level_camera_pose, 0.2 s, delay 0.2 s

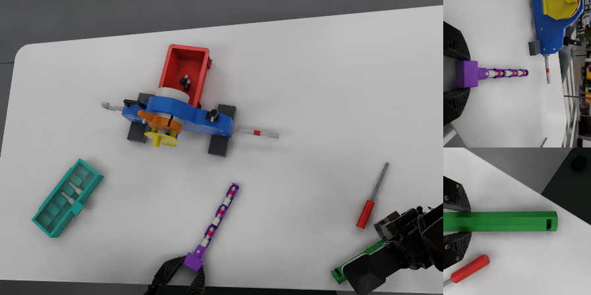R 161 846 12, -5 100 -3, -52 0 85, 26. L -232 853 -32, 46 43 78, 86 0 -51, 37. Camera 862, -19 95 24, 98 20 0
R540712253495600497448500585026 L442713242546543578586500449037

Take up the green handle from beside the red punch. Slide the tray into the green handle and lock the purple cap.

R540712253495600497448500585000 L442713242546543578586500450000
